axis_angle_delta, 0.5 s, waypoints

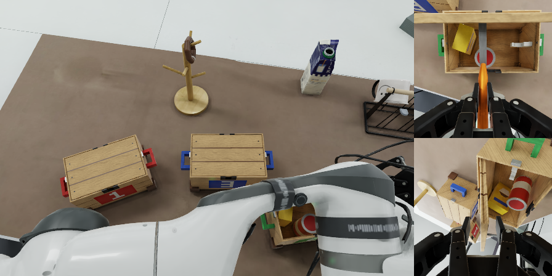R 408 -318 226, 8 69 -72, -86 -31 -40, 40. L 286 -252 210, 22 8 -97, 31 -95 -1, 15. Camera 147 0 880, 44 9 -89, 19 -98 -1

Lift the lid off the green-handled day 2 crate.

right position: 0.2 0.3 -0.5; rotation: -0.31 -0.08 -0.95 1.4; gripper: 4.0
left position: 0.0 0.0 0.0; rotation: -0.06 0.27 0.96 0.1; gripper: 0.0
